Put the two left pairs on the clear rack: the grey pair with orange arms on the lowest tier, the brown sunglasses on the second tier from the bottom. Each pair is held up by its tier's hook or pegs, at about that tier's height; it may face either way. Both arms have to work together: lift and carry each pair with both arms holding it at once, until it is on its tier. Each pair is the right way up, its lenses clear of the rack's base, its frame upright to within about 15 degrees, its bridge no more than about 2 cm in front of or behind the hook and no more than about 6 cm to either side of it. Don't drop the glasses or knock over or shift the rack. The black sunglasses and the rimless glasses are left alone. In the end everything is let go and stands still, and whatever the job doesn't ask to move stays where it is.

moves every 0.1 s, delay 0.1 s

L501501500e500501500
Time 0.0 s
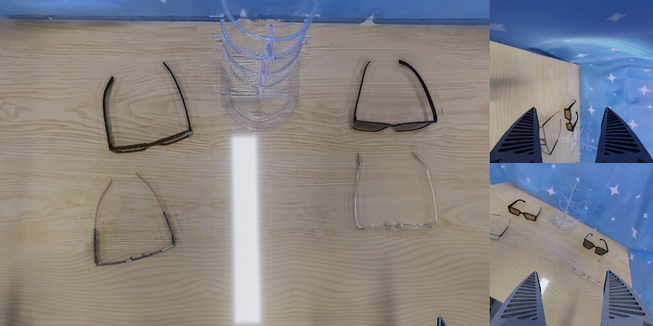C582 R545625214496567575587465536119e604588104 L415636211499541591501409541119e432593049

L504503502500502502500e499503502
L508506504499503505500e497507504
L513509507499505508500e495510506
L516511508499507509500e494513507
L520514509499508511500e493515509
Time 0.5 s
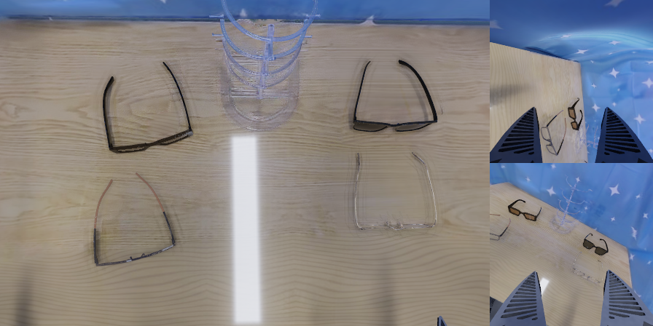C582 R545625214496567575587465536119e604588104 L418639212500542591511410542119e431596050

L523515511498509514500e492518511
L524516512498510515500e491520513
L524517512498511517500e490520515
L524518512499512518500e490520516
L523518513499512519500e490520517
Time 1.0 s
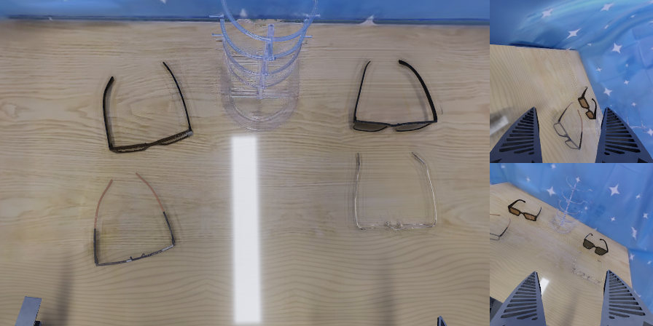C582 R545625214496567575587465536119e604588104 L428648217502547588541419542119e427605056

L522517513499512520500e490521519
L520515513499511521500e490520520
L516513513500511522500e490519520
L513511513500510522500e490518520
L511509513500510522500e490517521
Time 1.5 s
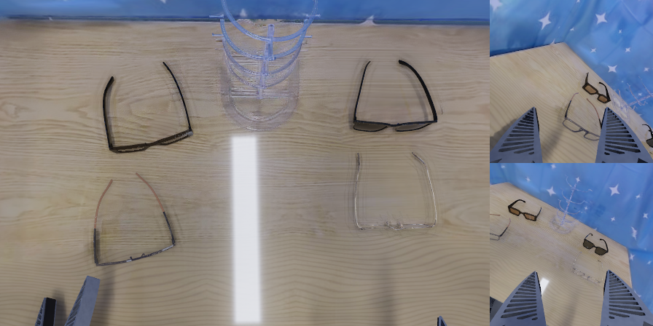C582 R545625214496567575587465536119e604588104 L437657223500550587575443533119e422614065

L508506514501509522500e491515520
L506503513502508520500e492513519
L504501512502507518500e492512517
L503500511502506517500e493510516
L502498510501505515500e495509515
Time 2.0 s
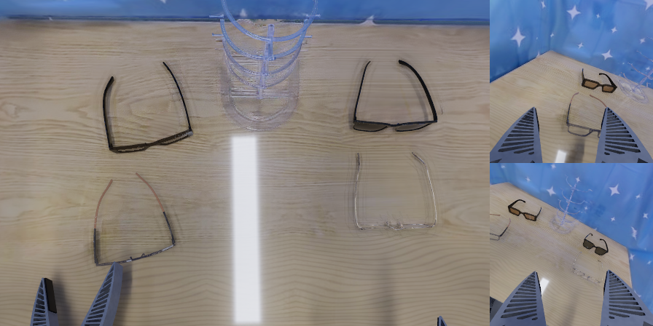C582 R545625214496567575587465536119e604588104 L439659229494548588594474521119e418620073

L501497508501504512500e496507512
L500497507501502509500e496505509
L501499504501501505500e498503505
Le499501502
hold
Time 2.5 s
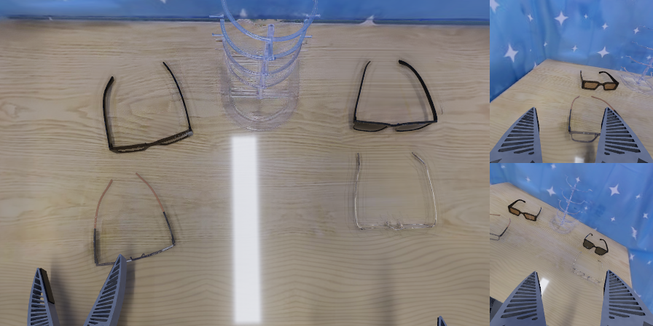C582 R545625214496567575587465536119e604588104 L439658232490546588598489517119e417623078

hold
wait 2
R499500501e500501501
R496502502500500502500e499503502
R492503504499500505500e498506504
R488504508499501508500e497509507
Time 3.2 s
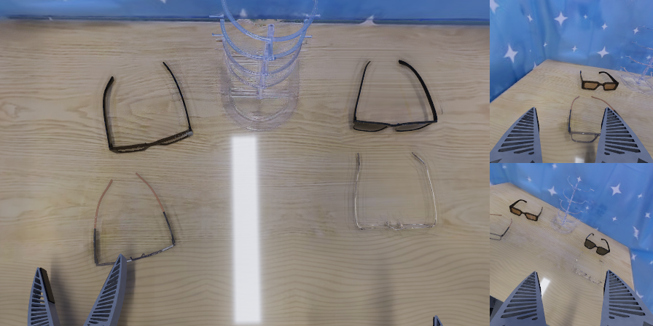C582 R543626214494567574587467536119e604589105 L439658232490545589598490516119e417623078

R484504511499501510500e497512511
R481504513498501511500e496514514
R478504516498501512500e496515517
R474503518498501513500e495516519
R470503519498501514500e494517521
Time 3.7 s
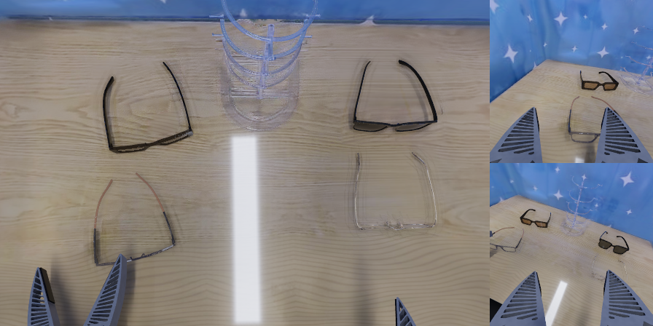C582 R533631218482569570592486537119e602595110 L439658232490545589598490516119e417623078

R467503520497501514500e493517523
R465502521497500514500e493516526
R465501523497500514500e493515527
R463502522496499514500e492514527
R463501522496499514500e492512529
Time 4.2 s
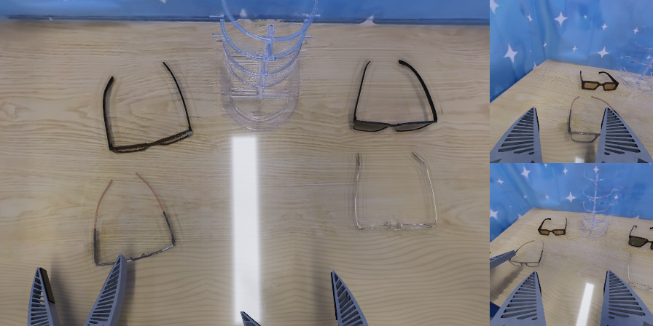C582 R514636225465569563592513538119e598604121 L439658232490545589598490516119e417623078

R463501522495499513500e492510530
R463503521495499511500e492507532
R465502521495499509500e493505533
R468503520495500508500e493502532
R471504520495500507500e494500530
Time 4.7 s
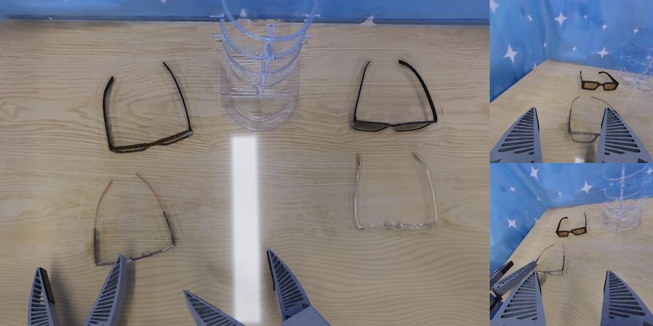C582 R494642231450568553586535537119e594608135 L439658232490545589598490516119e417623078

R474506517495499506500e495498528
R478507517496500504500e496496527
R481508516496500503500e496495525
R485508515496500502500e497494524
R489508515496501501500e497493522
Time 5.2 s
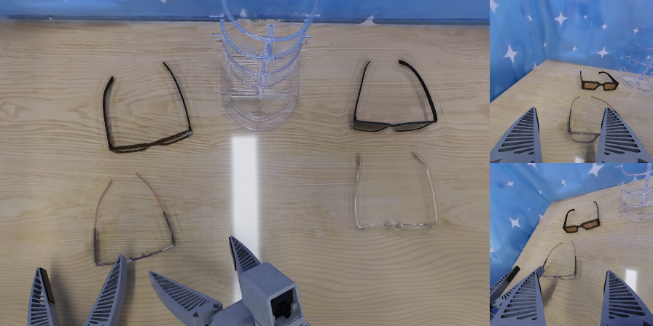C582 R482649235444570544583545534119e591607147 L439658232490545589598490516119e417623078

R491508514497501501500e498493519
R494507513498501500500e499493516
R497507511498501499500e499493514
R499504510e499494511
R499502509499501500500e500495508
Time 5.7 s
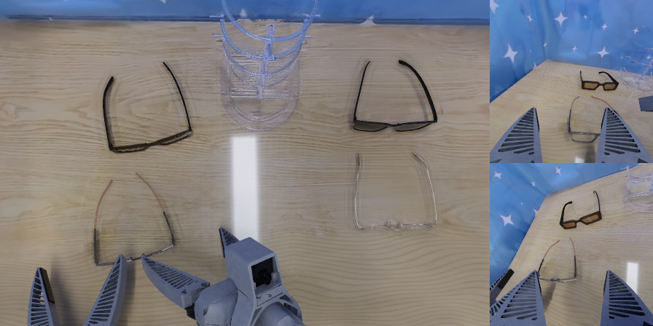C582 R478655239444573540583547530119e590604155 L439658232490545589598490516119e417623078

R500502506e500497505
R500499504e500498502
hold
hold
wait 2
R497505502500501500460 L500505502499501500460
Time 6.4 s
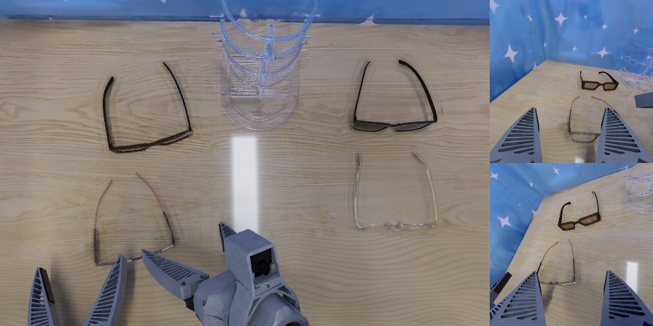C582 R478656241445573540583547530119e589603157 L439658232490545589598490516119e417623078

R495510504500501500460 L500509504498501500460
R497508504500501500460 L499508503498500500460
R496509503500501500460 L500509503497500499460
R495513504500500500463 L500512504497501499464
R493515503500500500488 L500513505497501499487
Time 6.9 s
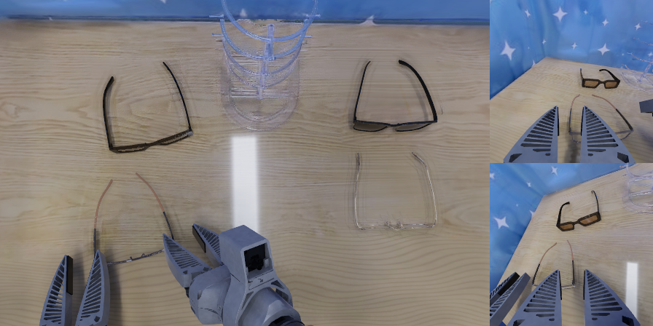C582 R476659243445573541583547529035e587605157 L439661234491547588598490516036e417625080

R494515503 L500513505496501500500
R493515502 L500513505496501500500
R495511502 L500509504
R494511501 L501510505497500499500
R493513501 L501513506495500499500
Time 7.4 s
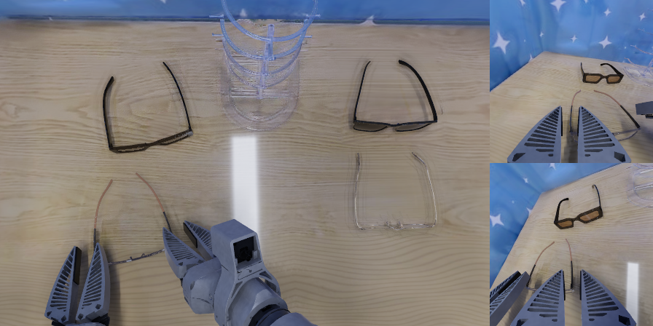C582 R473665244445573541584547529029e584609158 L438666237492551586598490515029e418627085

R492514500e495504501 L500514508494501499500
R494511500e497502501 L500510507495501499500
R497505503 L501507505
R497505503 L502506503
R498504502500501500471 L501505501499500499470
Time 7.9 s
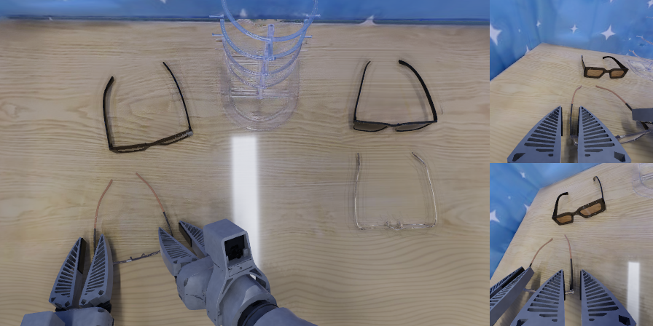C582 R470670244445573540584547529029e582610158 L438671240493557582598490515029e420630091

R499501501500501500471 L501501501500500499470
R500501500500500500489 L500501500500500500489
hold
hold
hold
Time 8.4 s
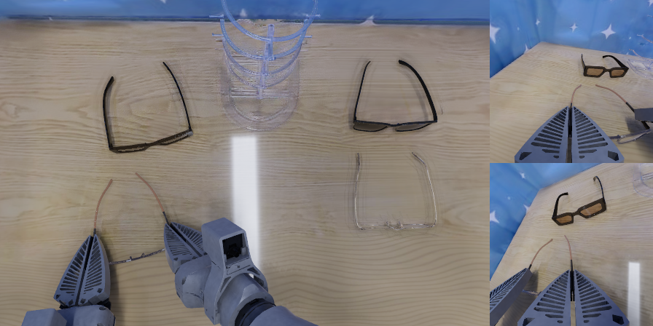C582 R470671245445573541584547528003e582610158 L438671240494557582598490514003e419630091

R502488500503500501497 L501487499502499500497
R503474500506500501497 L502473500505499501497
R512463505508504502497 L511461510508504502497
R520459509509508502497 L520457518510508502497
R515475506506506501497 L514472514506506501497
R506493501 L505490505502503500497
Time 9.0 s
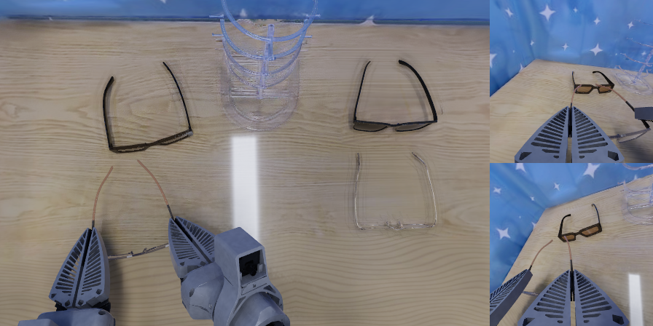C582 R474656247446566552584546528003e587607154 L443657245497548588599491509003e417630092

L501498501
L501498500
hold
hold
hold
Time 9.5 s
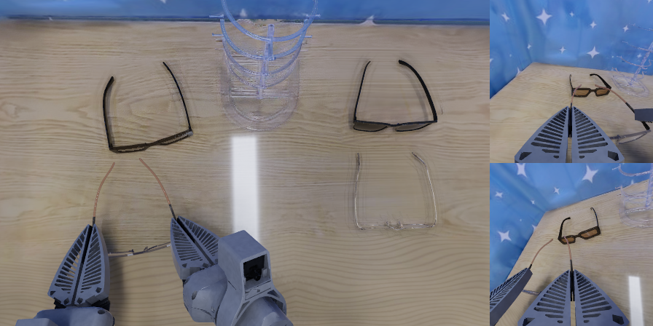C582 R475656247446566553584546528003e588607153 L443656245498547588599491507003e416630093

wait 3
R503500503499502500497 L503500505500501500497
R507499506499504500497 L507500510500503500497
R508499507499505500497 L508499513500505501497
R508500506499505500497 L507499513500505501497
R504500503500503501497 L504500509
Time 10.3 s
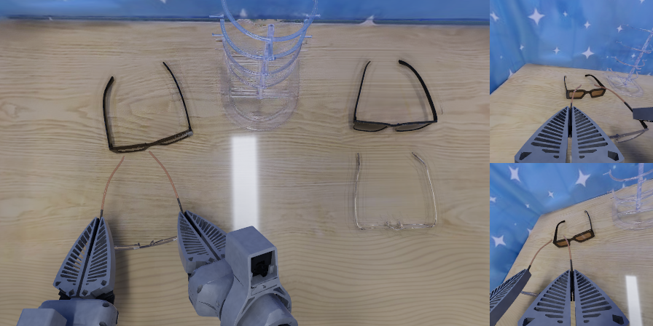C582 R478655250450566555586546523003e589607153 L447655249503547588600491501003e415631098

R505500503500503501497 L504500509500503500497
R507500504499504500497 L507501511499504500497
R509499506499505500497 L509501513499504501497
R508498506500505500497 L508500513500504501497
R504499503500503501497e503495502 L504500508500503500497
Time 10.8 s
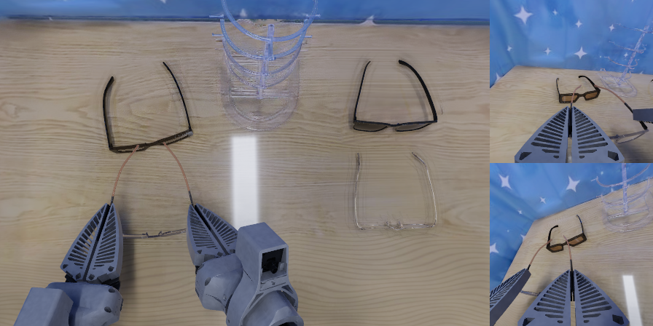C582 R482655252453566558587546518003e589607152 L450655253508548588599491496003e414633104

R504499503499503501497e504494502 L504501508499503500497
R508498506500504500497 L508501510499504500497
R509497507500505500497 L509500512500505501497
R508499506500505500497 L509501512500505501497
R505500503 L505502508
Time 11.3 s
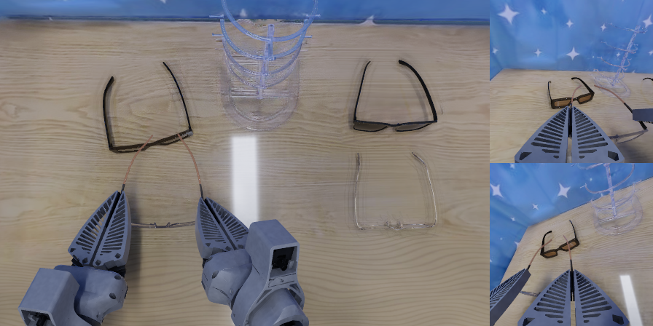C582 R486655255458567562588546510003e590606152 L455654259515548587599491488003e411633111

R505499503499502500497e503495502 L505501508499502500497
R507499504499503500497e504494502 L508502509499503500497
R510498506500505500497 L510501511500504500497
R510498506500505501497 L511501511500504501497
R505499503 L506501508
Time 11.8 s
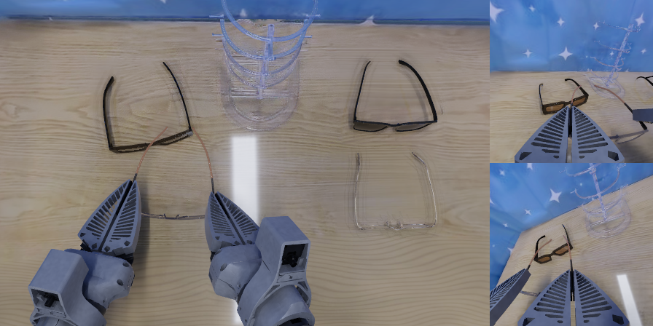C582 R490655257462567564589546504003e591605152 L459654263521548585598490482003e410634118

R506499503500502500497 L506501507499503500497
R508500504500503500497 L509502508499504500497
R509500505499504500497 L511502510500504501497
R510500505499504500497e505492503 L511502510500504501497
R506499504500503501497e505491503 L507501507
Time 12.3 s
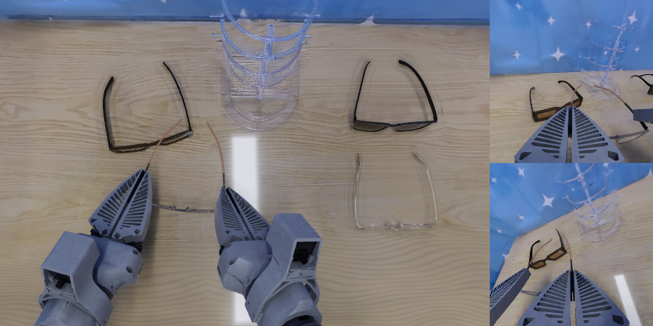C582 R494655259466567565589546499003e591605152 L464655267525549584597491476003e409633124

R508496506500503501497 L508500507500502500497
R509497505500503500497 L510501509499503500497e494497515
R510498506500503500497 L512501510499503500497e493496518
R510498506500503501497 L511501510500503501497
R507499504 L507502506
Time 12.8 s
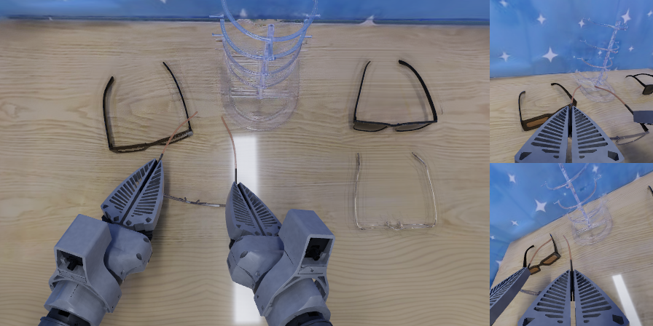C582 R499655261469568567589546495003e593602152 L469654271530549582595491471003e407632131

R507499504500502501497 L507502506500502500497
R510500505500503500497 L510502507500502500497
R511500506500503500497e505491502 L512502509500502500497
R511500506500503501497e506490502 L513502509499502500497
R509497506 L509499507
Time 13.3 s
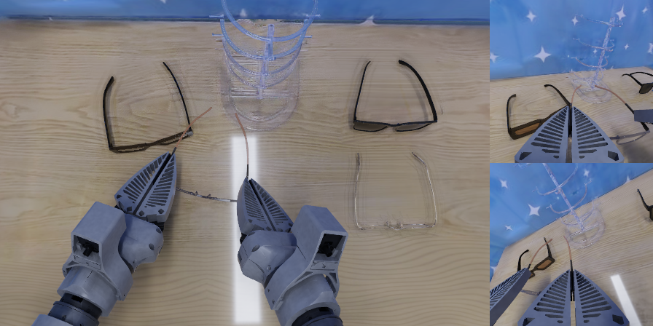C582 R503656263472568568588546491003e594600151 L474656274533550580594491467003e407631136

R508499504 L508500505500501500497
R509501503 L509503504
R509501504499501500497 L509503505
R507500504 L508502506500501500497
R506500504 L507501506e499497509
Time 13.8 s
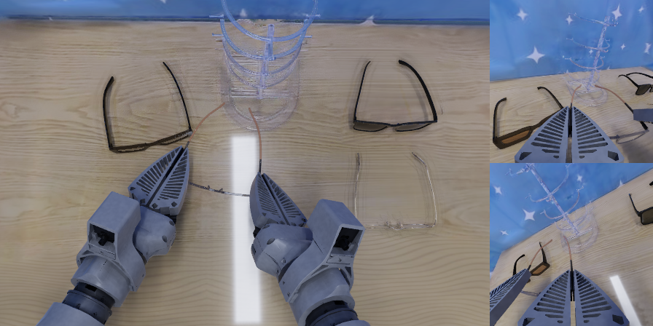C582 R508656265473568568588547489003e596598151 L478656276535550580593490465003e408631139

R506499504 L507500505
R505499503 L505500504
R504500502 L505500503
R505500502 L505501503
R505500502 L505501503
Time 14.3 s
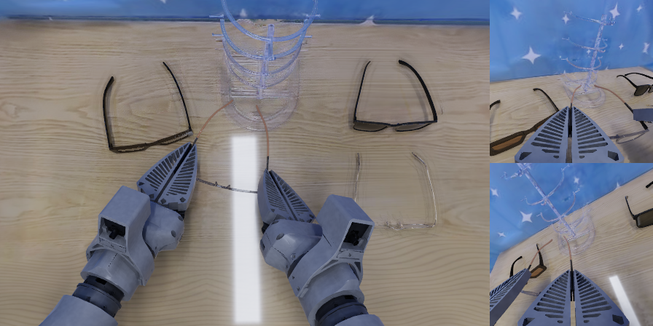C582 R511657267473568569588546489003e597596150 L482656278535550579593490465003e409630142

R503500502 L503501503
R502500502 L503501503
R502500501 L503501503
R502500501 L502501502
R502500501 L502501502
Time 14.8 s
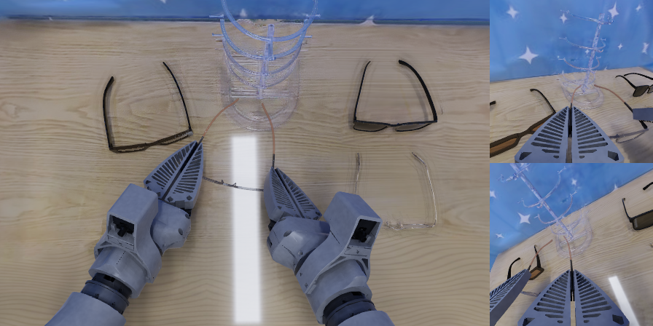C582 R513657267473568569588546489003e598595150 L484657278535550579593490465003e410630143

R502500501 L502501502
R501500501 L502501502500498501497
R501500501 L501501502
R501501501 L502501502e499499503
R501501500 L502502501e497498503
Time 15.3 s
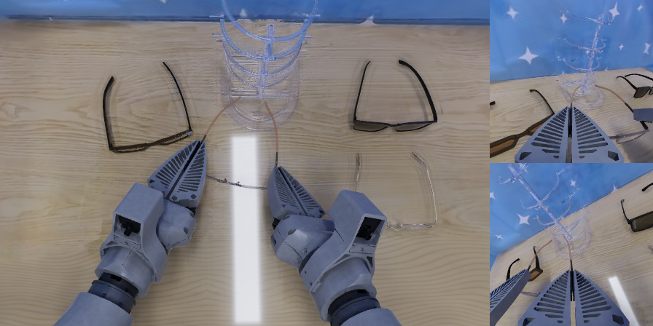C582 R515657268473568569588546489003e599595149 L485657279534550580594491466003e412630143

R501501500 L502502502
R501501501499499500497 L502502502
R501501501 L502502501
R502499501 L502500501
R502499501 L502500502
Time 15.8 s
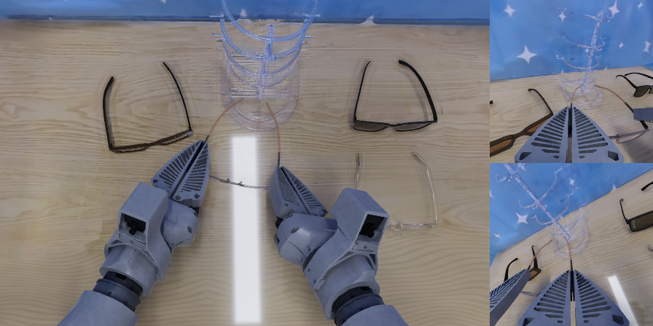C582 R516658268473568568588546489003e599594149 L486657279534550579594491466003e411630144

L501500502
L500500502
L499500502
L499500502
hold
hold
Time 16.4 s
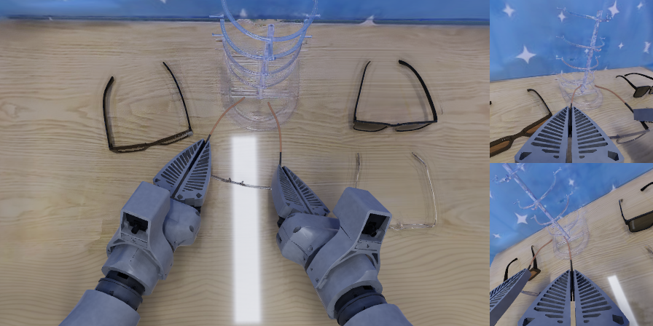C582 R516658268473568568588546489003e599594149 L486657279534550580594491466003e412630145

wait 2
R502500506501498500497 L502500505501499500497
R504500512502497500497 L503501509502498499497
R506501514503498499497 L505501511502498499497
R505501514503498499497 L504501511502498499497
R503501510 L502501509
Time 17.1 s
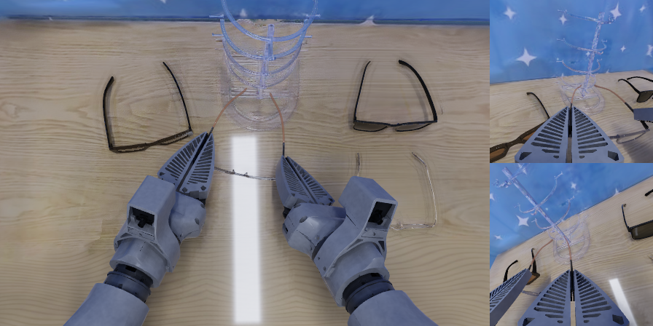C582 R518658273471566569588546493003e599593150 L488657283532548582594491468003e414630146

R503502510501498499497 L502501508501498500497
R503502512501497499497 L502501510501497500497
R504502514502497499497 L504501511502497500497
R505502514502497499497e495507503 L504500512502497499497
R503502510 L503501508
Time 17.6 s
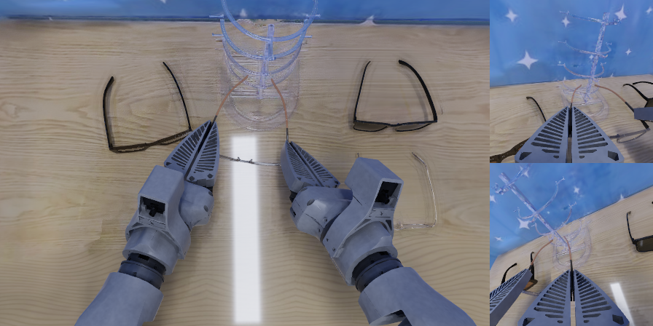C582 R520657279468565569589546498003e598594152 L489658288529545584595491472003e417630148

R502505508501498500497 L502502508501498500497
R503505510501497500497 L502501510501497500497
R504504513501497500497 L504500511501497500497
R505502514501497499497 L504500511502497500497
R503502510 L503500508
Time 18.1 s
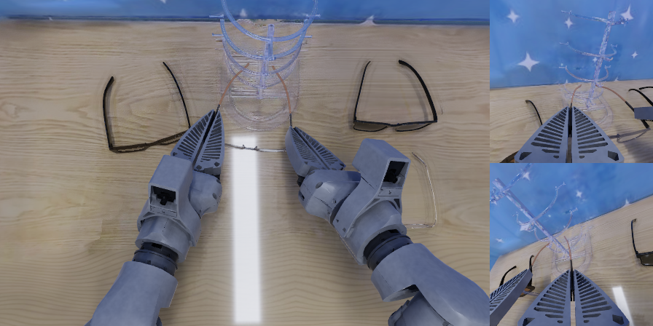C582 R521658285465563569589546503003e596596154 L491658293525543586597491476003e421629150

R503502510501498499497 L502500508501497499497
R502502512502497499497 L502499511501497499497
R504502514501497499497 L503500511501497500497
R503502514501497500497 L503499512501497500497
R503502511 L502499509
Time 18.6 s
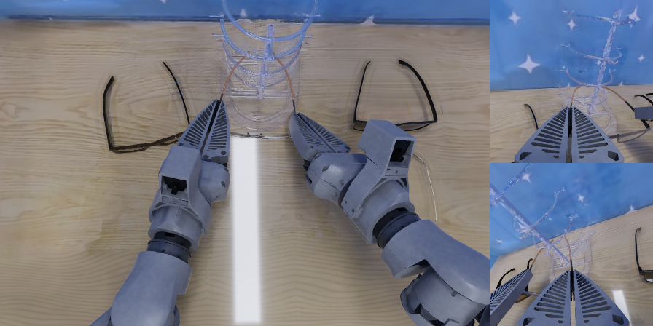C582 R523658291462562569589545508003e594596158 L492659297522542588598491480003e424628153

R502502510501498499497 L502500509501498500497
R502503512501497499497 L502500510501497500497
R503502514501497499497 L502500511501497500497
R503502515501497499497 L502499512501497500497
R502502511 L501499509
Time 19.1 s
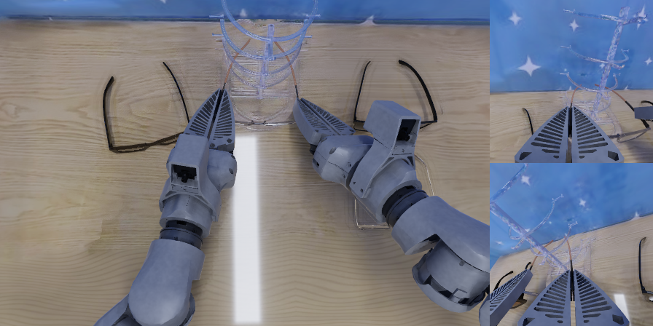C582 R524658298459561568588545513003e591596162 L493659302518540590598492484003e428626156

R502501511 L501499510501498500497
R501502512500498499497 L501499512
R501502514 L501499513500498500497e500491515
R501501515500498500497 L501498513500497500497e500490516
R500501511 L500498511
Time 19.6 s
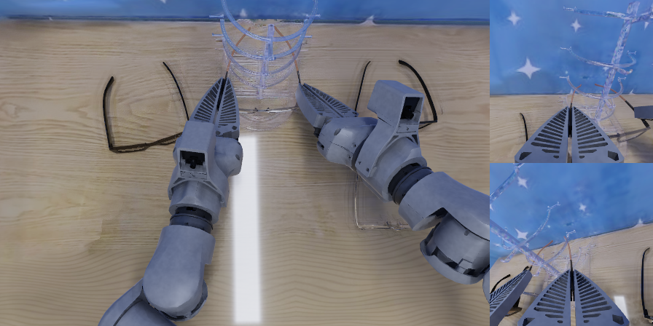C582 R526658304458561567588545515003e587596168 L494659307515540591599492488003e430623161

R500501511500498499497 L500499510
R500502511 L500500511
R500502512 L500499511500499499497
R500502510 L499499510
R500502509501499500497 L500500509
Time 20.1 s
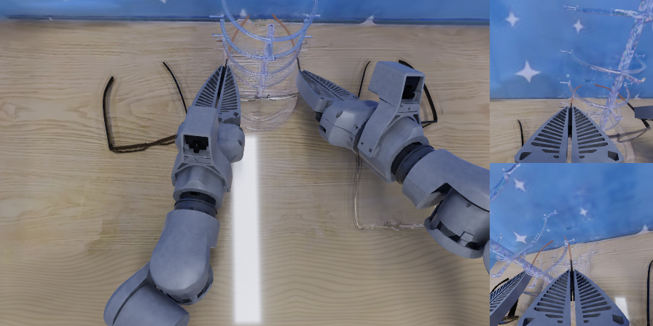C582 R526658309456561567588545517003e584596173 L494659312513539591599492489003e431620166

R500502508 L500500509e497492512
R500502506 L500500506500499499497e496493511
R498504504 L498501506
R498507503 L498503505
R499508503 L499505503
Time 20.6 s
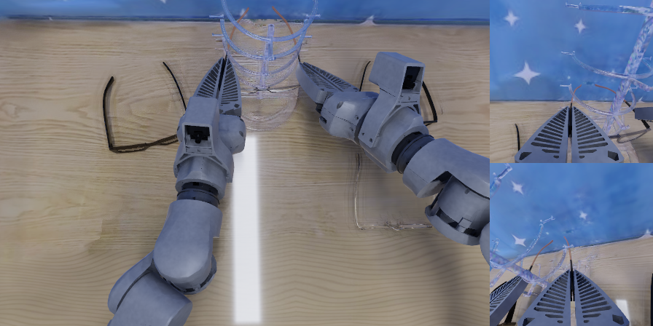C582 R526659313455560567587545518003e581596175 L494659316512539591599492491003e431617170

R500506502 L500504502
R501505501 L501504501
R501506501 L501504500
R500506501 L500504500
R500506500 L500504500e495497505
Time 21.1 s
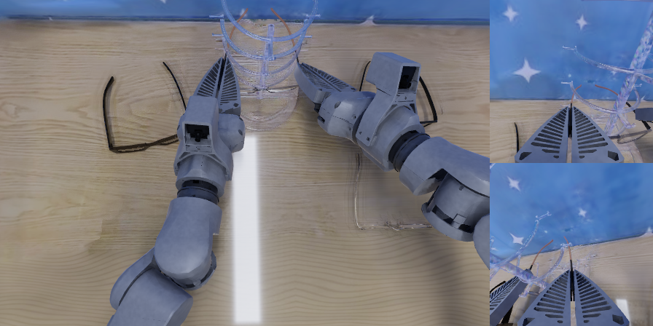C582 R525661313455560566587545518003e579596176 L494661316512539591599491491003e431616171

R501506500 L501504500e495496505
R499506499 L498503501
R498507499 L498503500
R499507499 L499504500
R500508499 L500505500
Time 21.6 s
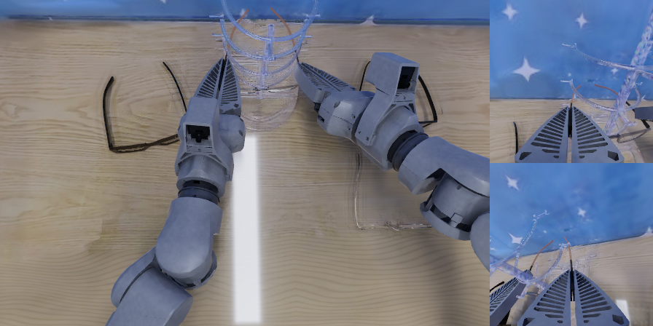C582 R525662314455560567587545518003e579597176 L494662316512539591599492491003e430615172

R500508499 L500505499
R500507499 L500505499
R501507499 L501505499
R501508499 L501505499
R500507499 L500504499
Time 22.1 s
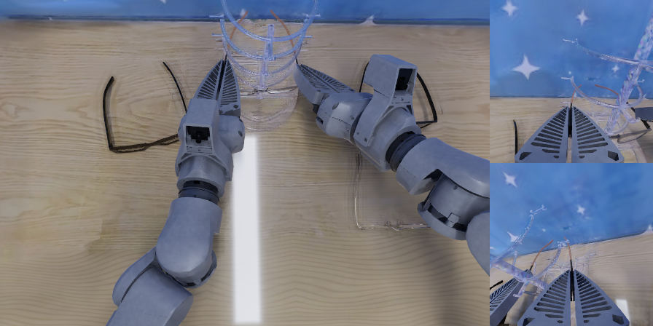C582 R525663314455560567587545518003e579597176 L494664316512539591599491491003e430615172

R500507499 L500504500e496497504
R500506499 L500503500e497497504
R498505499 L498501501
R498504499
R499504499
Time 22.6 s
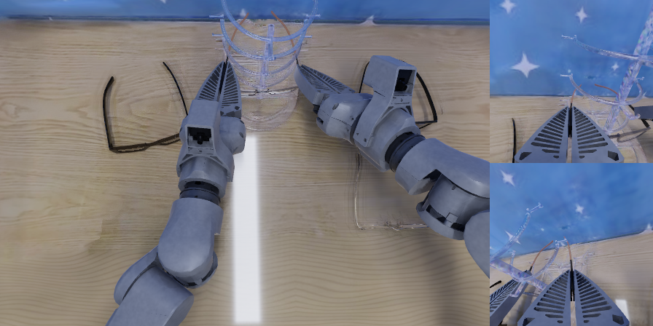C582 R526664314456560567588545518003e578598176 L494665316512539591599492490003e430614173

R499504498
R500503498
R500502499
hold
hold
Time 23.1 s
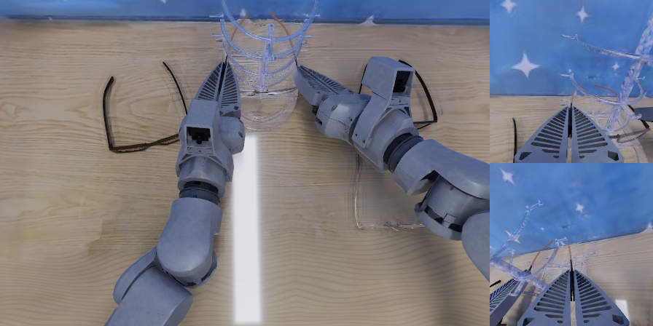C582 R525665314456560567588545518003e578598176 L494665316512539591599491491003e429615173

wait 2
R501501500500500499514 L500500500500500500514
R501501500500500499512 L499500500500500500512
R507490494500500500510 L497491490500500500510
R512478489 L495483479
R512469475 L490478466
R505467462 L486475458
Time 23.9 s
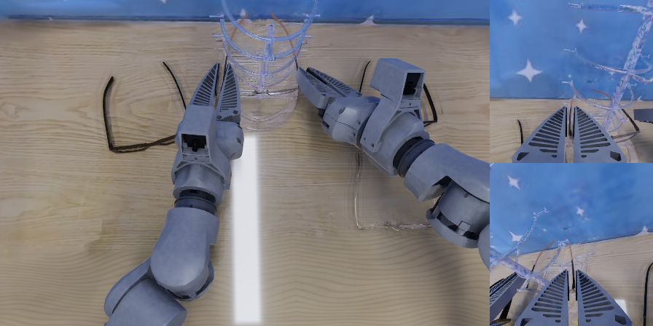C582 R527661312456560567588544519013e581596174 L493660313512538592599491490013e427617170

R498482468499499498532 L485486470499499501532
R496497481499499497532 L487499485498498500532
R491499489499499498517 L488504494497498500518
R489497490 L489502495497498500500
R491497492500500499500 L490502495
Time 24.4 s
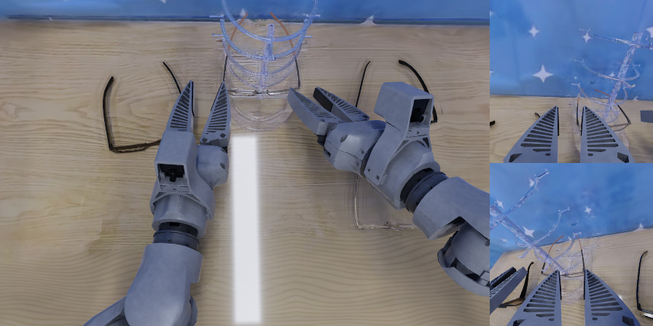C582 R525653299457562565589542519043e591593166 L487652302510540591599490493043e421624161

R491498494500500498500 L490503495498498500500
R489497495 L487504494498497500500
R486497495500500499500 L487504494498498499500
R485498495500499498500 L487504493497498499500
R486497496 L488504494498498500500
